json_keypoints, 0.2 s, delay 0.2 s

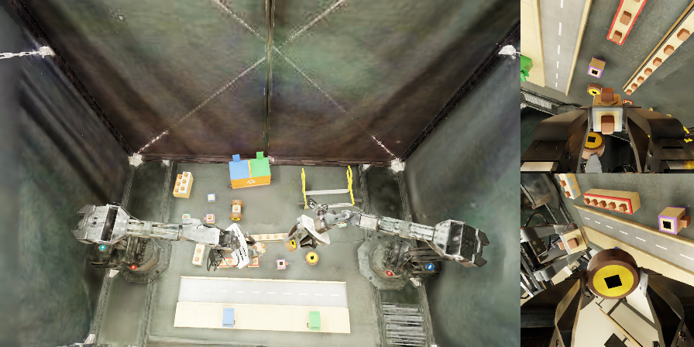R 25 -94 187, -26 75 -61, -23 -66 -71, 51. L 4 23 164, 2 -55 -83, 90 37 -22, 31. Camera -224 7 1240, 44 1 -90, 3 -100 0
{"right": {"points": [55.6, -183.5, 260.1, 33.0, -70.2, 211.9, 16.3, -117.5, 161.3]}, "left": {"points": [1.6, 89.3, 263.8, 26.9, 32.5, 158.1, -18.8, 13.8, 169.3]}}

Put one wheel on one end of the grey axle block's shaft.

{"right": {"points": [32.9, -154.0, 265.9, -1.1, -45.7, 224.1, -9.0, -62.0, 199.5]}, "left": {"points": [0.6, 88.7, 265.5, 12.0, 25.8, 163.4, -6.1, 18.5, 167.9]}}
